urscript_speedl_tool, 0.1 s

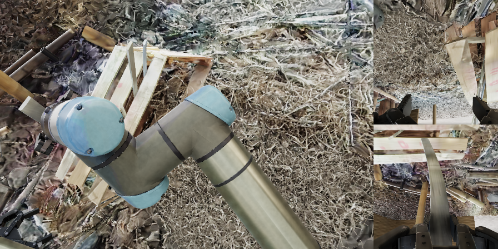R -420 432 237, -76 55 35, -40 2 -92, 31. L -578 654 38, 59 62 52, -67 0 75, 88. Camera 1124, -23 89 40, 97 25 0

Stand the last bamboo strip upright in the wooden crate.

speedl(in_tool([0.062, -0.020, 0.065, -0.06, -0.01, -0.01]), a=5) # right
rq_move(255) # right
speedl(in_tool([0.000, 0.000, 0.000, 0.00, 0.00, 0.00]), a=5) # left
rq_move(0) # left
